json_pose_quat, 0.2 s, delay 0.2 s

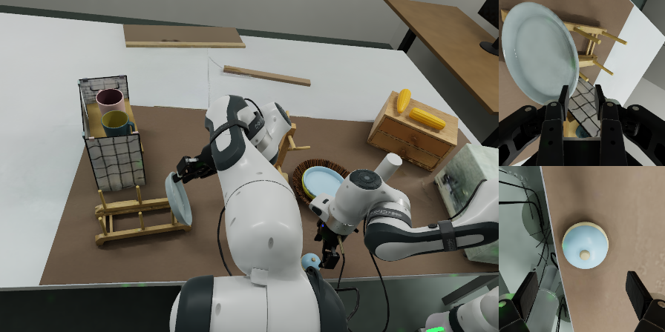R 213 91 86, -4 -1 -100, 99 -13 -4, 87. L 377 509 230, 2 65 -76, -37 71 60, 33. Camera -212 522 966, 64 -21 -74, -11 -98 18
{"right": {"position": [0.213, 0.091, 0.086], "rotation": [0.009, -0.750, -0.661, 0.020], "gripper": 0.087}, "left": {"position": [0.377, 0.509, 0.230], "rotation": [0.075, -0.170, 0.923, 0.338], "gripper": 0.033}}

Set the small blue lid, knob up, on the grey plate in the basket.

{"right": {"position": [0.216, 0.095, 0.083], "rotation": [0.002, -0.750, -0.661, 0.003]}, "left": {"position": [0.367, 0.503, 0.221], "rotation": [0.074, -0.159, 0.928, 0.329]}}
